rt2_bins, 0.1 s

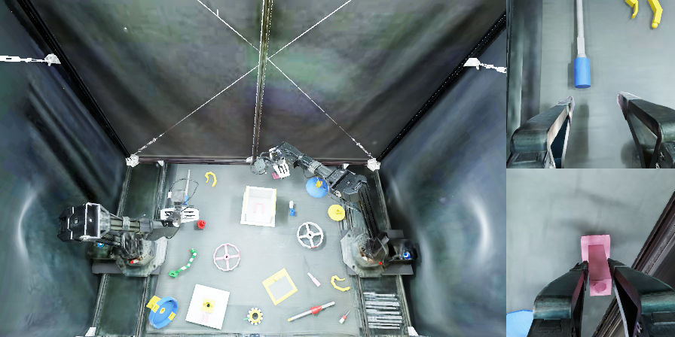R 368 -110 38, 0 0 -100, 95 32 0, 18. L 182 303 61, 67 -2 -74, -1 -100 3, 45. Camera -230 48 1236, 46 -3 -89, 0 -100 3

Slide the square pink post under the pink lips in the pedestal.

0 128 128 131 129 128 128 232 128 128 128 128 128 128 69
